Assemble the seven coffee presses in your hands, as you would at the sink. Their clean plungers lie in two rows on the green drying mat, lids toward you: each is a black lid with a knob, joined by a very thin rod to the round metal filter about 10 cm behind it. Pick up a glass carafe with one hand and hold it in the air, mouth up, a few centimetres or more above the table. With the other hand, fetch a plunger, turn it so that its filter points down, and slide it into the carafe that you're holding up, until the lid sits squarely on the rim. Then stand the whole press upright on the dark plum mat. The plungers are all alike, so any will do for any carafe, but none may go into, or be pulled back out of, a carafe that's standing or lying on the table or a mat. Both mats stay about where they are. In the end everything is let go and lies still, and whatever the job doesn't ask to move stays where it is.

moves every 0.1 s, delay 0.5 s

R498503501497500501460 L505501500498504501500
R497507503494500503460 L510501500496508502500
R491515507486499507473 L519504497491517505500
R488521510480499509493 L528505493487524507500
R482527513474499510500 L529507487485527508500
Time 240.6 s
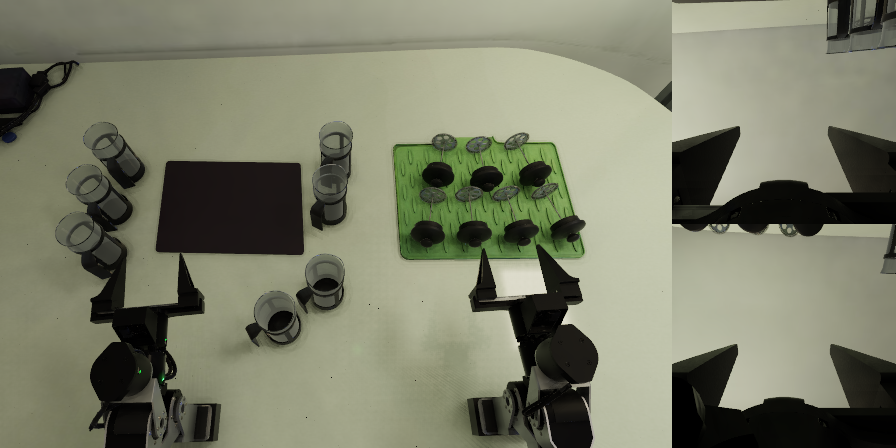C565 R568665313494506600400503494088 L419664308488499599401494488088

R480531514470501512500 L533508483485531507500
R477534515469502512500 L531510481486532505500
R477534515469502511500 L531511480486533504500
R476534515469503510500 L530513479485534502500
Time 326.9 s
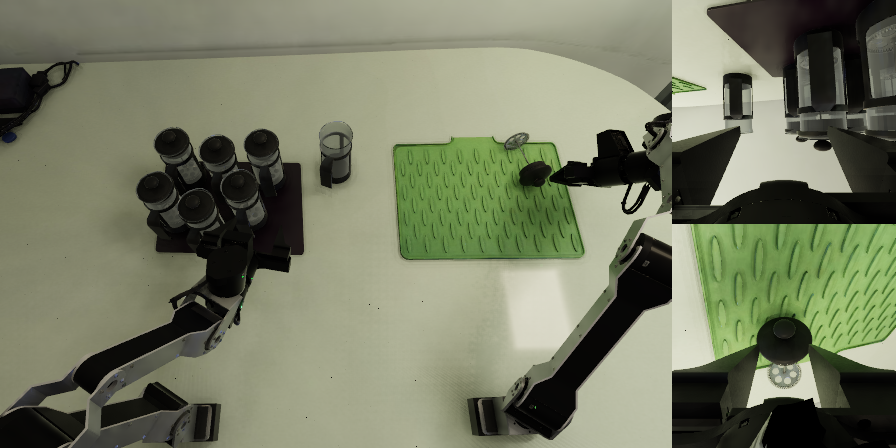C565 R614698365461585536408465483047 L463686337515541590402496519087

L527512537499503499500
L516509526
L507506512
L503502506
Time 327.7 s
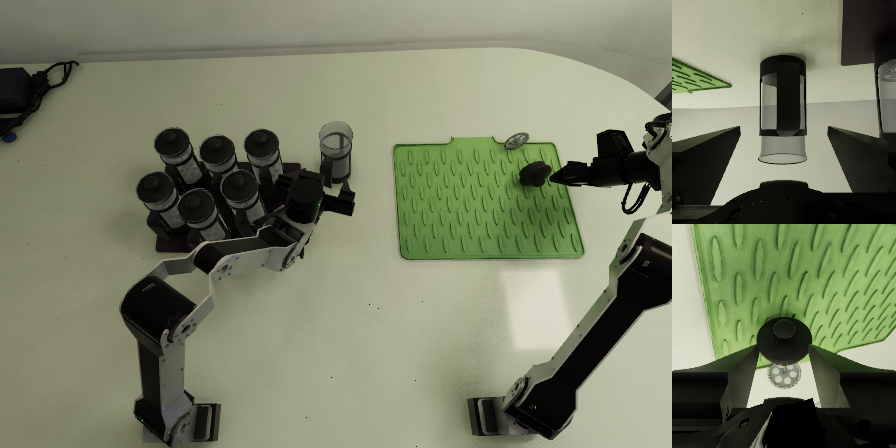C565 R614698365461585536408465483047 L489693366524542587404500527087

hold
hold
hold
hold
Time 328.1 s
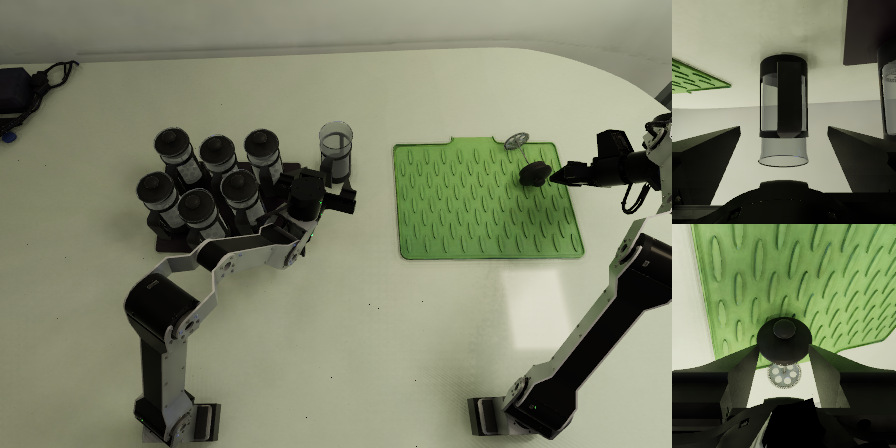C565 R614698365461585536408465483047 L489693366524542587404500527087

R498505502 L502503506
R497509503 L504506513
R492519507 L508513527
R486528510 L512519537
R485528510 L512521537
R488524507 L510519532
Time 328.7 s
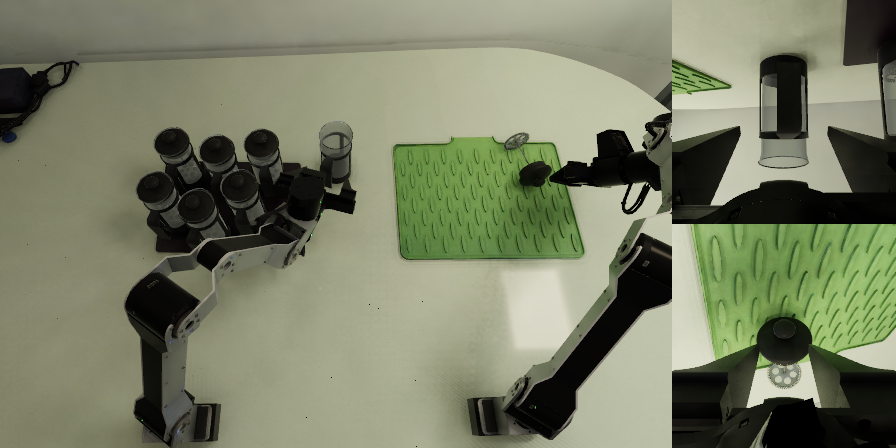C565 R614698365461585536408465483047 L489694367525542587404500527087

R494516504 L507514522
R495511503 L505509516
R497507502 L503505508
R497504501 L501502504
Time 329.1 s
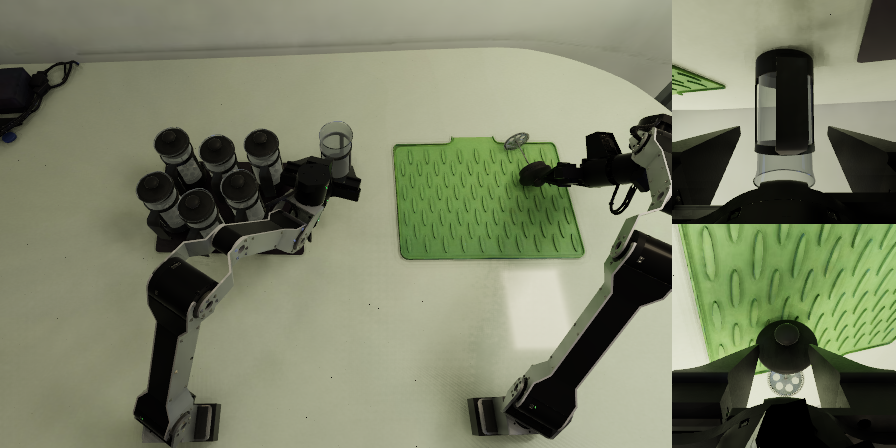C565 R611704368461585537408465482047 L492698377525542587404500527087

R498502500500500500460 L500501501500501500460
R499501500500500500460 L500500500500501500460
R498501500500500500466 L500500500500500500460
R499500500500500500474 L500500500500500500460
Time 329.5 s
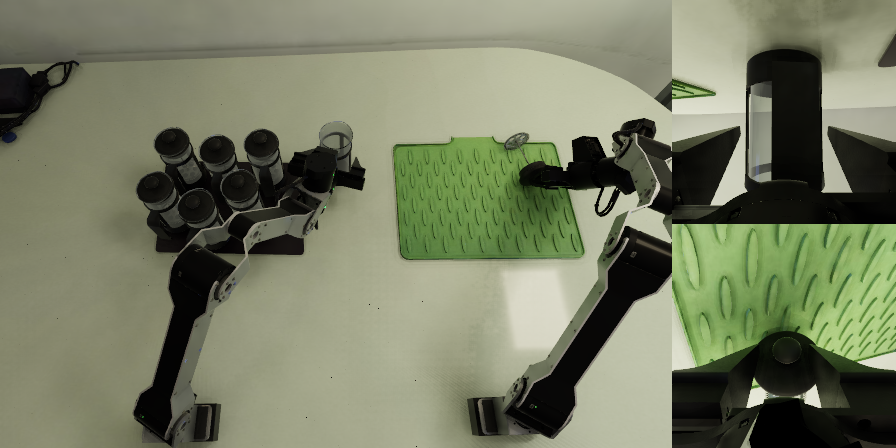C565 R609710370461585536408465482047 L495702385524542587404500527087

R499491500500500500474 L500497499500500500460
R498483500500500500474 L500495499500500500460
R485469496496503502490 L500488499
R474458494493506504490 L500482499
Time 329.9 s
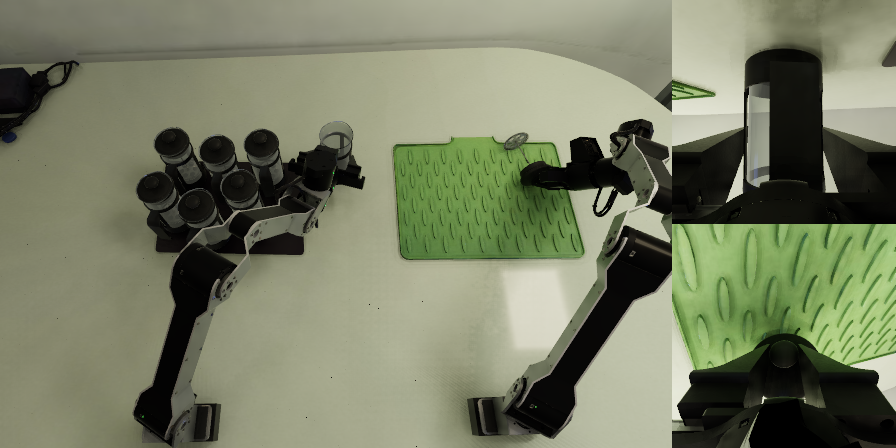C565 R609710370461585536408465482026 L495703386525542587404500528068

R457451489489508507490 L500477495
R448452484487510509490 L500474491502502498490
R443455480486511509490 L500477483502504498490
R442457479485511509490 L498480476501505499490
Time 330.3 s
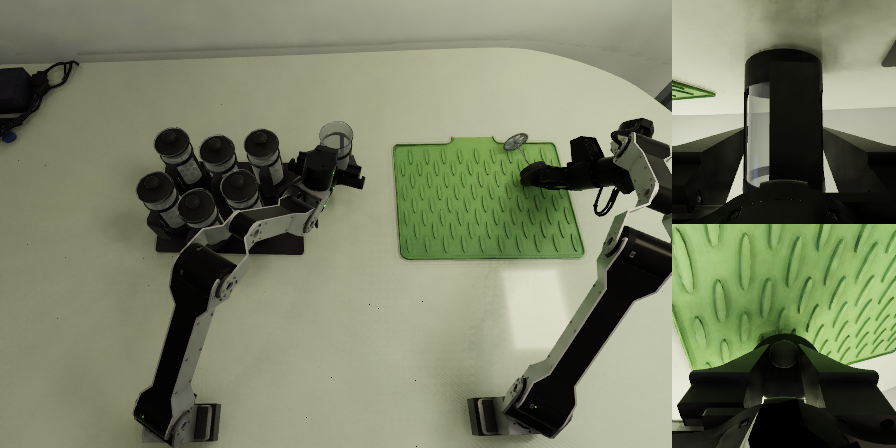C565 R607708369460585534408463485026 L495703386525543587404499528068

R442458478485511510490 L497482468502506499490
R441458478485511510490 L497483462502507499490
R441459478485511510490 L498484457502508499490
R440459478485510510490 L497485456502508499490
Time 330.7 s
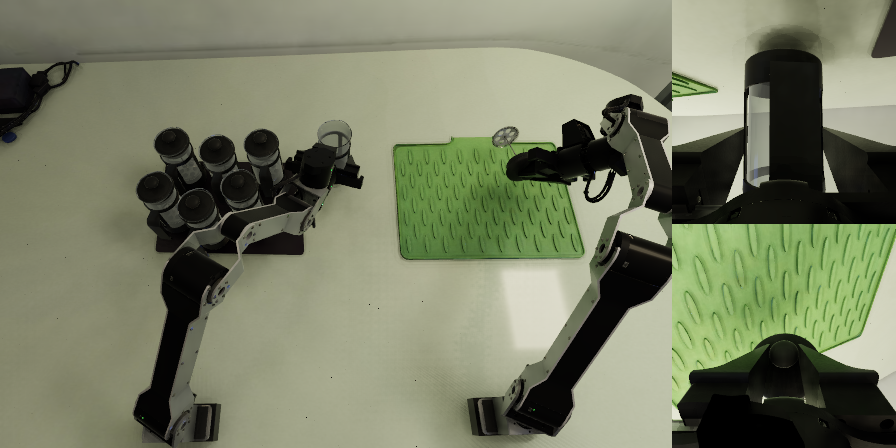C565 R588690362455586523413452509026 L494698382526544586404500530068

R441460478485510510490 L496486456502507498490
R441459478486510509490 L496488457502507498490
R441458478486510509490 L496489456502508499490
R441458478486510509490 L496488456502508499490
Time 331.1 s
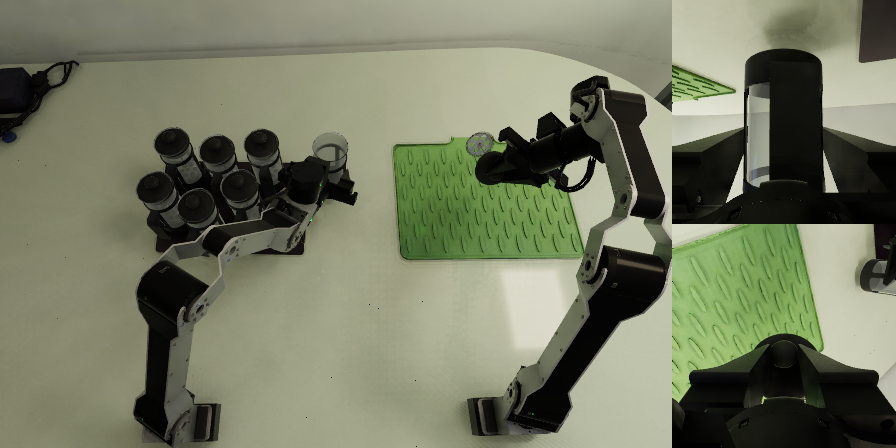C565 R565676353447584511424447537026 L491695369533545583407499537068

R441459478485510509490 L496488456502508499490
R441459477484509509490 L496488457502508498490
R440461476483507509490 L496489457502508498490
R440463476483507509490 L495490458502508498490
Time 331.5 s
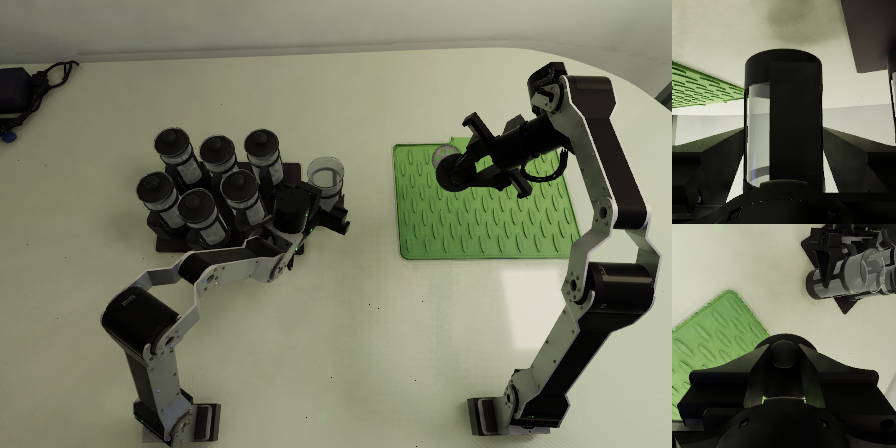C565 R545664344439579502437450559026 L490694355539545580410500544068

R439468475481505509490 L496490462502508498490
R438473474480503508490 L497490467503507498490
R441483476479501507490 L499491475503505498490
R444491478479499507490 L500492480502504498490
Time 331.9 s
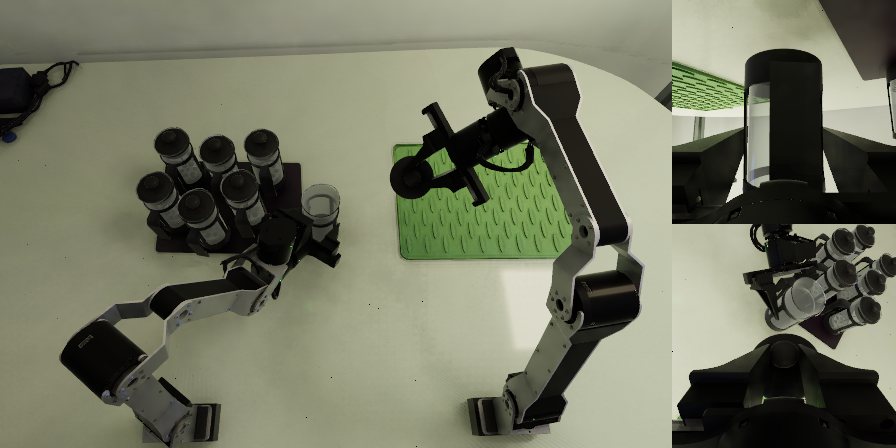C565 R521650334430571492453462580026 L488693339547546576415500553068

R460498486485499505490 L501492486502503498490
R473501491491498503490 L501493490502502498490
R489500497496499502490 L502494495
R496498499 L502494498
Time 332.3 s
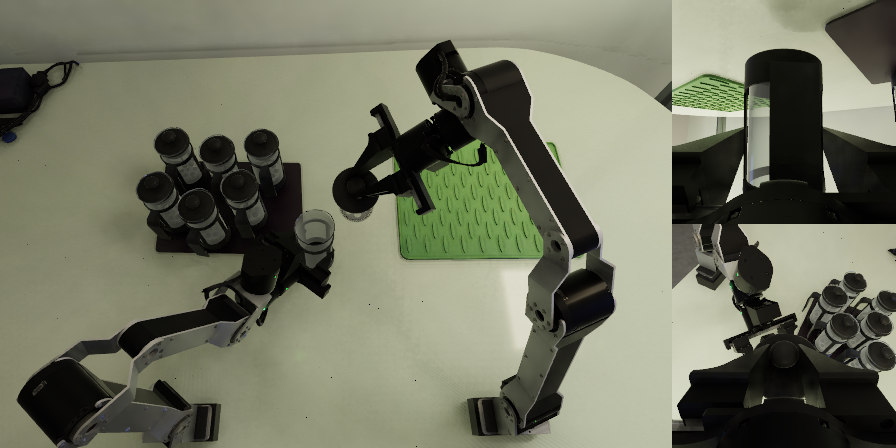C565 R495638321422558476463488592026 L486692324554545571420500560068

R499497500 L502493500
R499497500 L502494500
R500497500 L502494500
R500497500 L502494499
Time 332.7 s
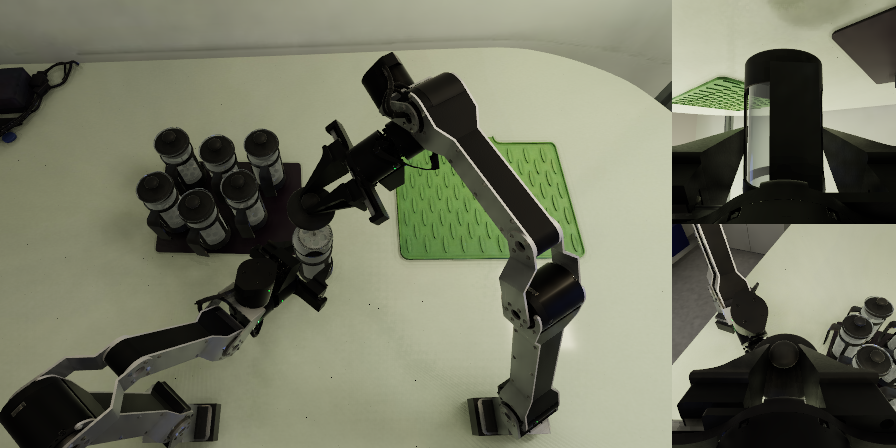C565 R483638317420550466462502593026 L485691320556545570422500562068

L502495499
L502497500
hold
hold
hold
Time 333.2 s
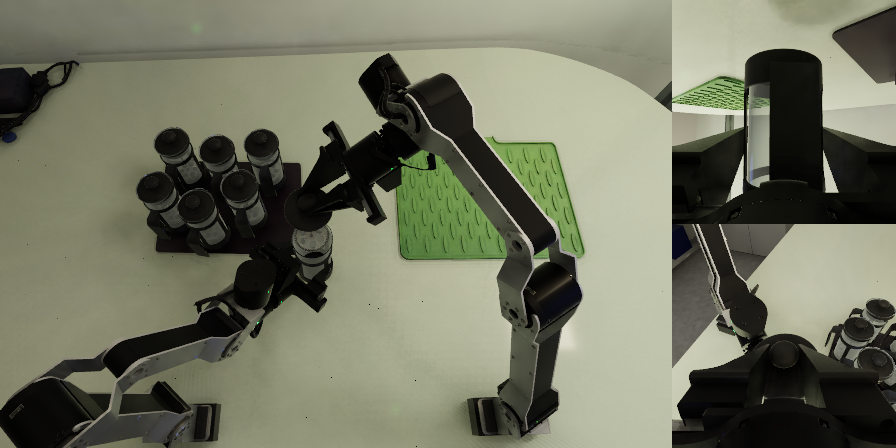C565 R483638317420550466462502593026 L485690320556544570422500562068

R502501500
R504502501
R504508501
R503514501
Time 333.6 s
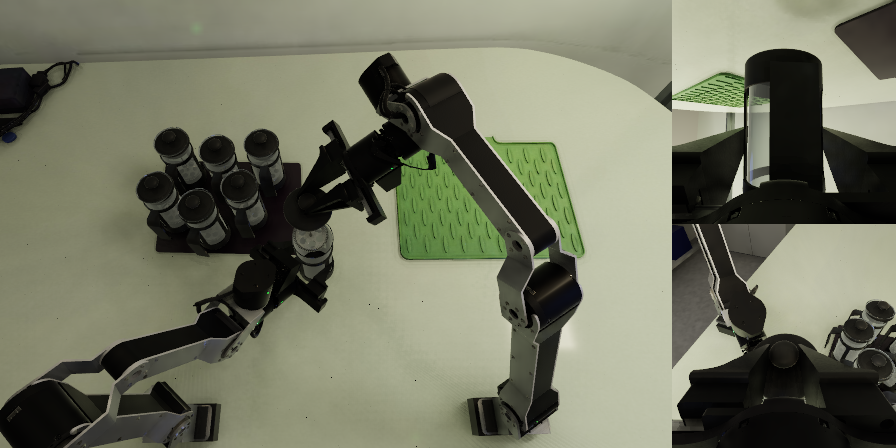C565 R483637317420549466462501592026 L486690320557543570422500563068

R502517500
R502516499
R502515499
R501515499
R501510500
R501505499
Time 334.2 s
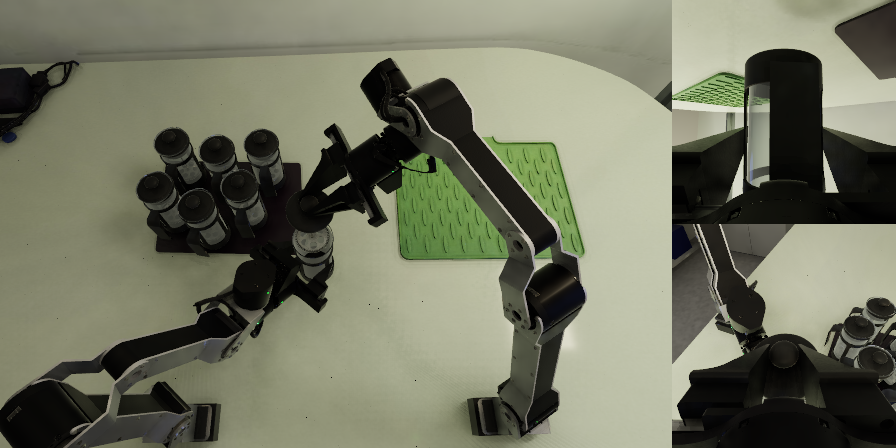C565 R484642317420549466462501592026 L486690320557543571422500563068

hold
hold
hold
hold
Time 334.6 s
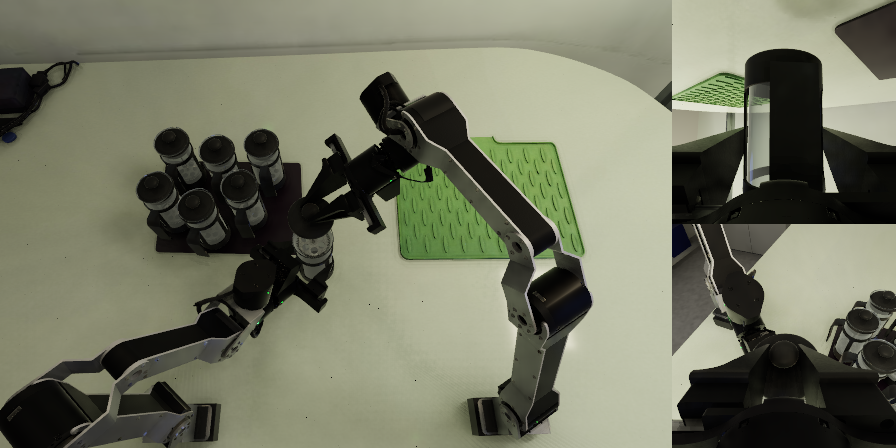C565 R484647317420549466462502592026 L486690320557543570422500563068

R500510500
R499521501499500498490
R499535500498500497490
R498544501498500497490
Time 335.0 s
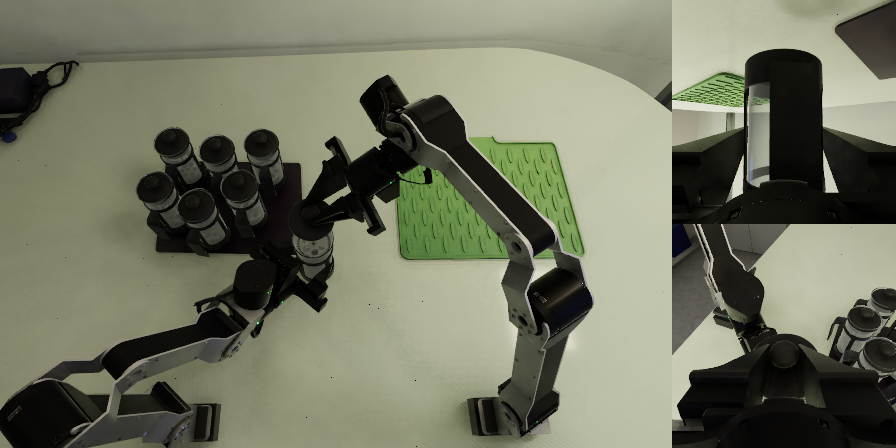C565 R484647317420549466462502592026 L486690320557543570422500563068

R499544500498500497490
R499538499
R500528499
R500521499
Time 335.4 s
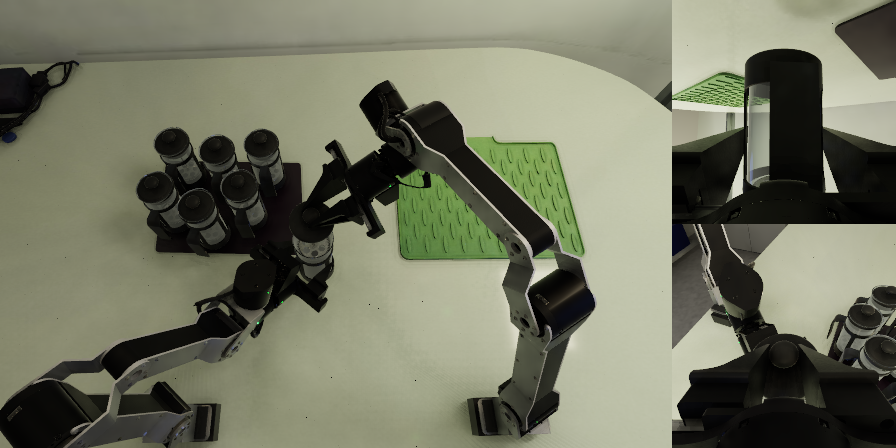C565 R483652317420550467462500592026 L486690320557543571422500563068

R500513499
R500508499
R499505499499500499522
R499503499499500499522
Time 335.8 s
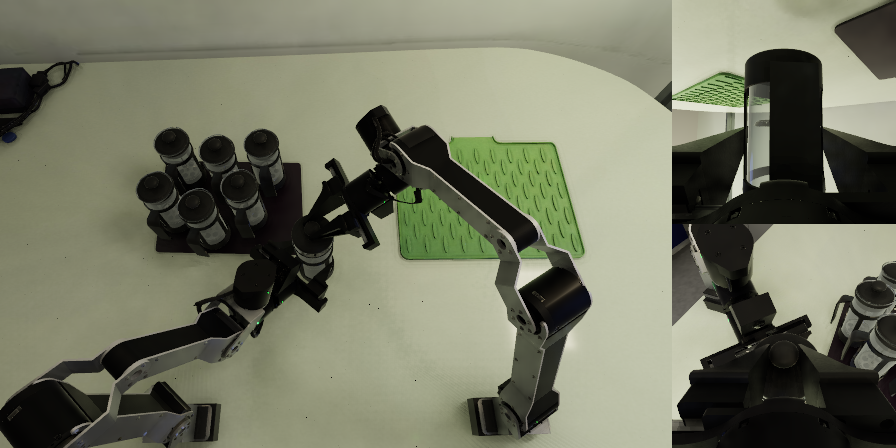C565 R483664318421551466462502593026 L486690320557543571422500563068

R503499501499500499519
R507495503
R519485508
R529477514
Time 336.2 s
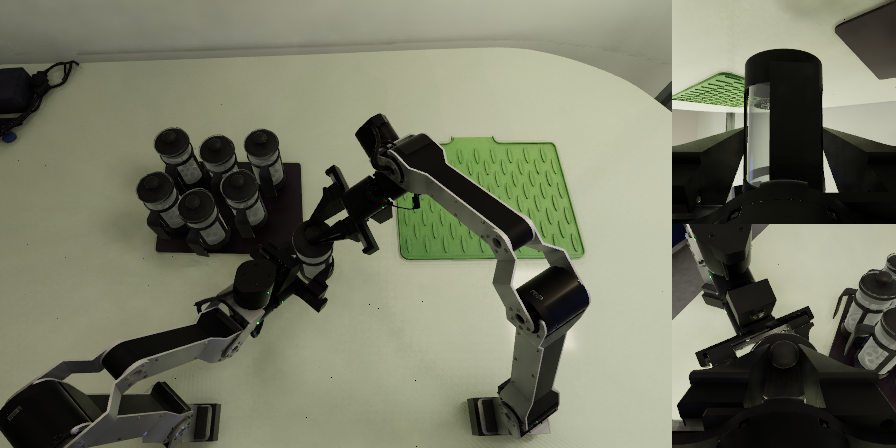C565 R483668318421551466462502593028 L486690320557543571422500563068

R535474518 L497501503500496501490
R535475518 L494501507500491501490
R526483513 L486503516499480500490
R517489510 L481504523499472500490
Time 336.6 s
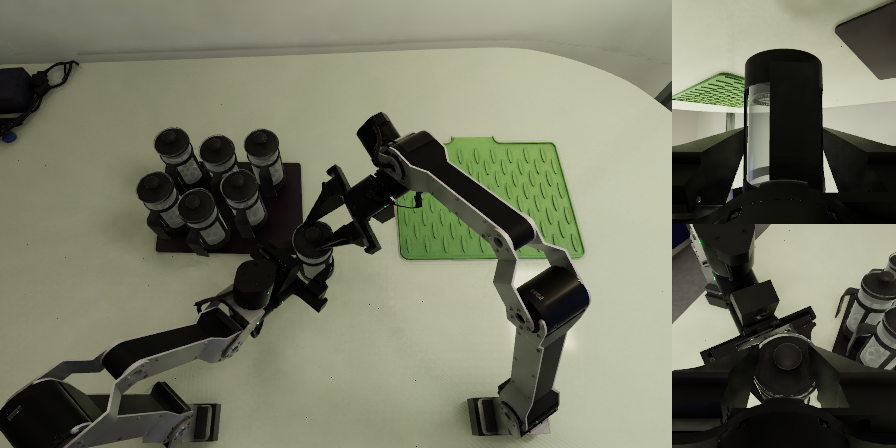C565 R486666318422551465461503592047 L486690320557543570422500563068

R507496504 L478505526500467501490
R502501503 L478506527500465501490
R500503501 L478507528500464501490
R500503501 L478509529499464501490
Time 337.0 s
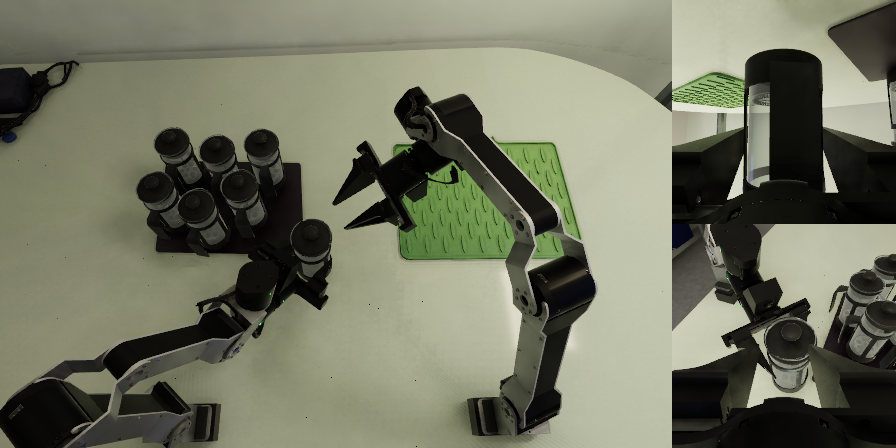C565 R499656324421551466462503593047 L483690323546543578414500551068

R501502501 L478511528499466502490
R501502501 L478513527500468502490
R500502501 L484517520500478502490
L489521513500487503490
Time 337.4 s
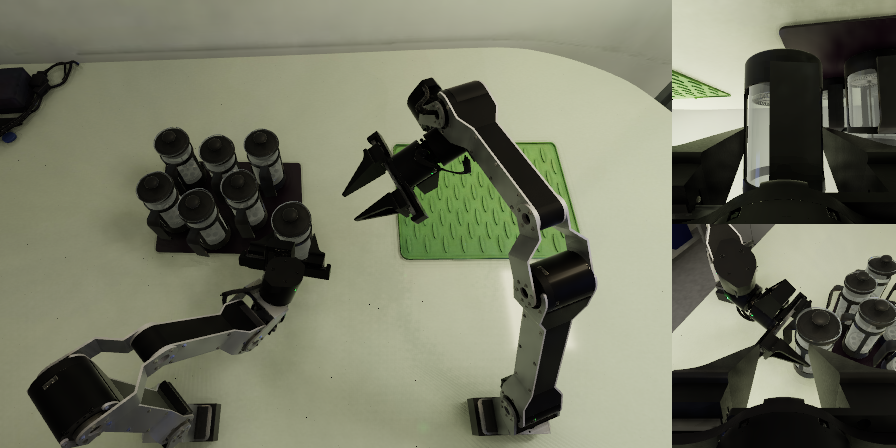C565 R501655325421551466462503592047 L473692332509543590400500510068

L493519505499494502490
L494515502499497502490
L495508501
L496504501
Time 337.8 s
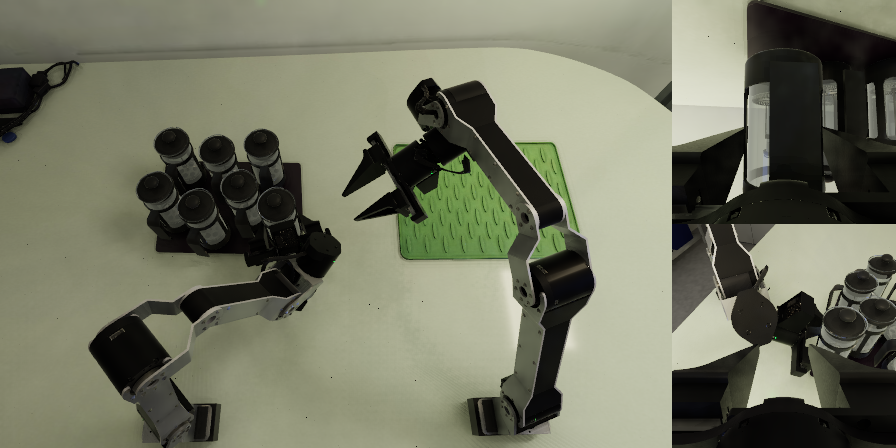C565 R501655325421551466462504592047 L465695341470543585406501466068

L496502500500498501515
L495501500500498501515
L496501500500499501513
L495502499
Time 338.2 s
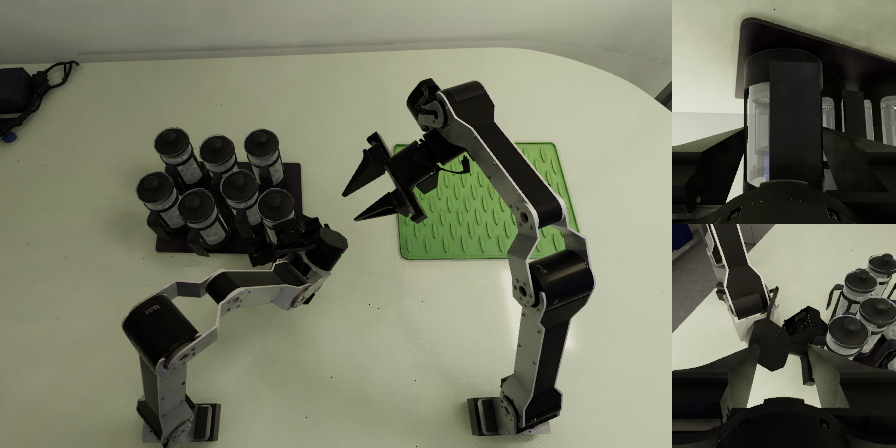C565 R501655325421551465462504592047 L464701343463543583409500460068

L495503498
L496502499
L496502499
L497502499
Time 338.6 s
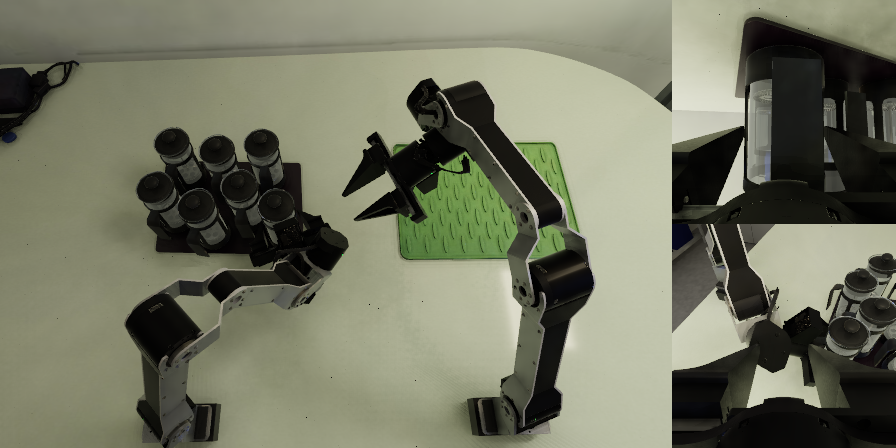C565 R501655325421551465462504592047 L464701343463542583409501459081

L497501499
L498501500
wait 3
L501496495
L504492490
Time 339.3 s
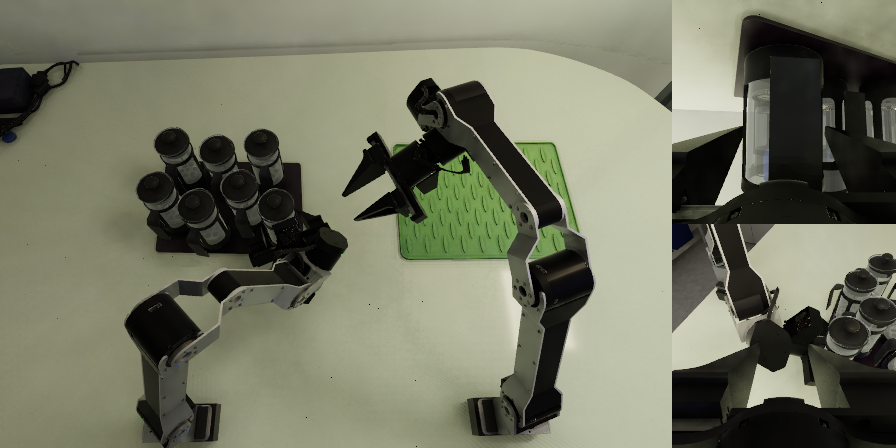C565 R501655325421551465462504592047 L464701343463542583409501459081

L510482480
L518470472
L522458468
L524451469502502498500
L521458478502502497500
L517469486502503497500
L511484493502502498500
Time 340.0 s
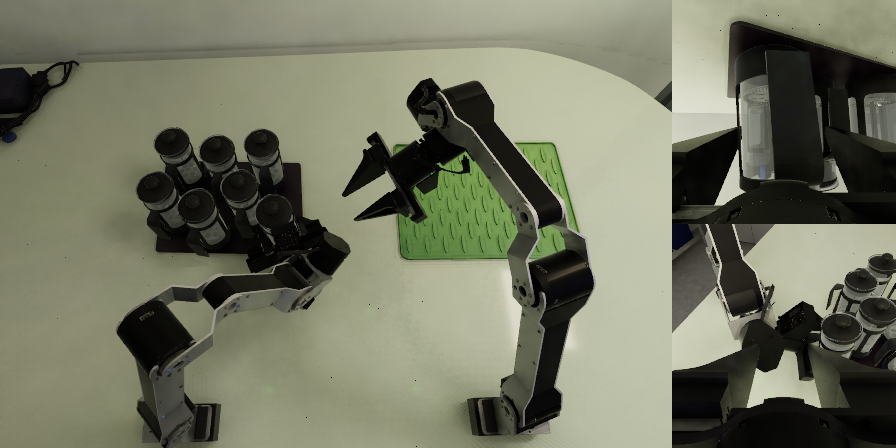C565 R501655325421551465462504592047 L463699338459543581410497456082

L508492497
L507496498
L507497499
L507497499
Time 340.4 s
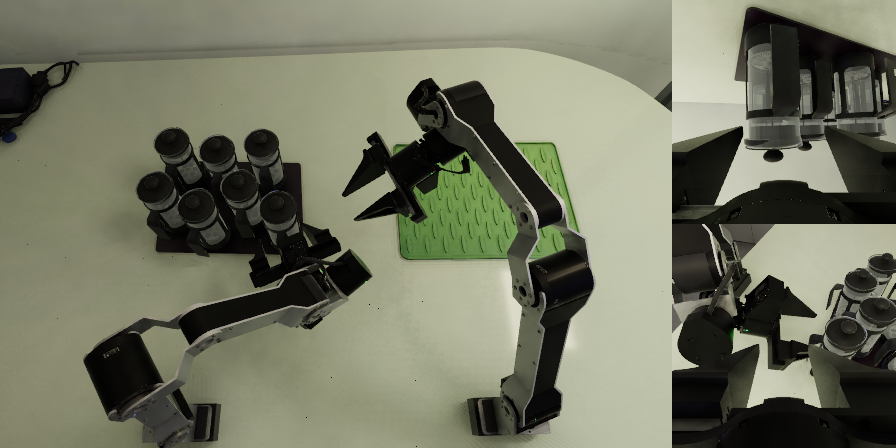C565 R501655325421551465462504592047 L468684328459543581410497456082

L506497499
L505498499
L503499500
hold
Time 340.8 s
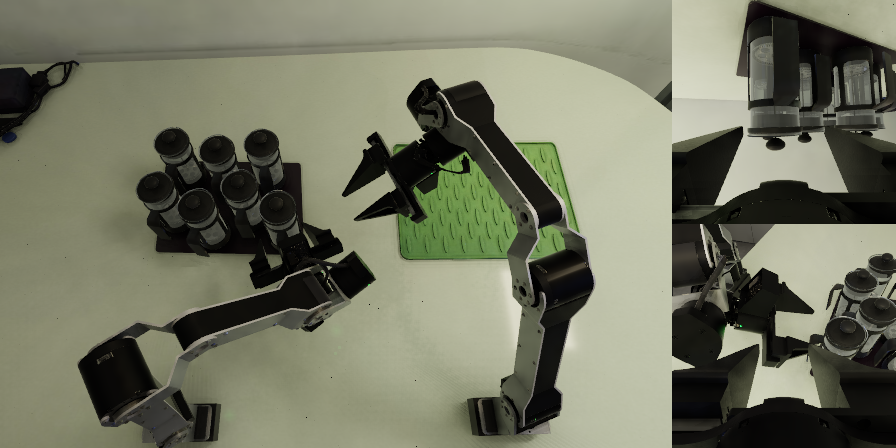C565 R501655325421551465462504592047 L469683327460542581410497457082

hold
hold
hold
hold
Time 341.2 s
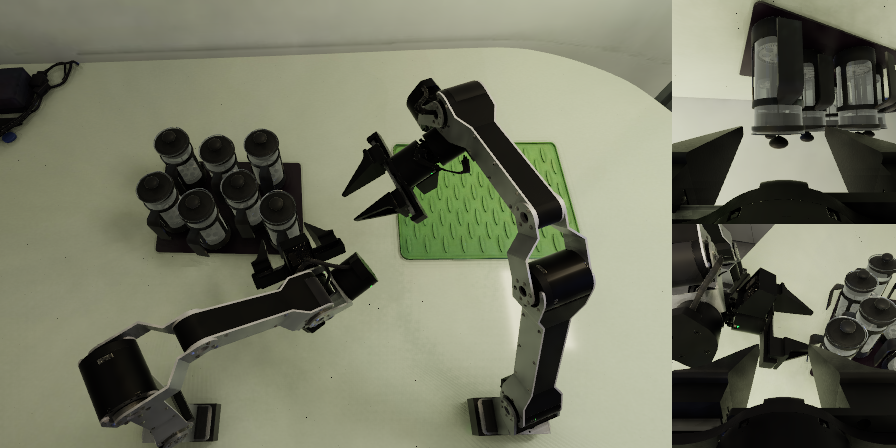C565 R501655325421551465462504592047 L470683327461542582410498457082

hold
hold
hold
hold
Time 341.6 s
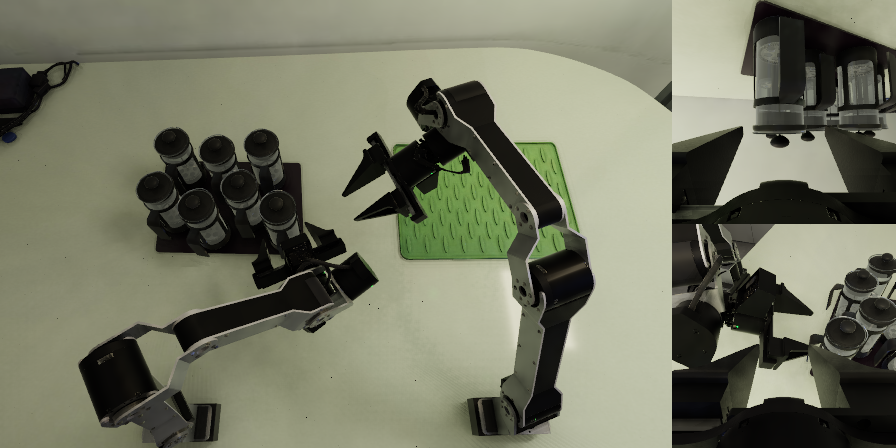C565 R501655325421551465462504592047 L470683327461542582410499457082

hold
hold
hold
hold
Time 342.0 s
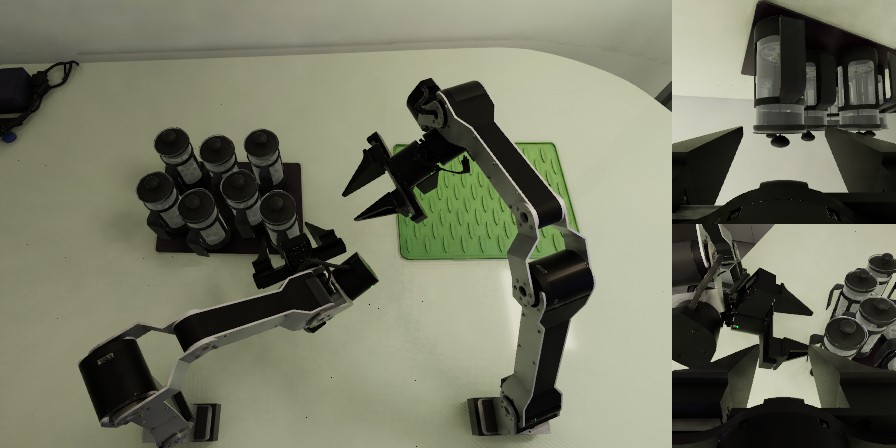C565 R501655325421551465462504592047 L470683327461542582409499457082

done
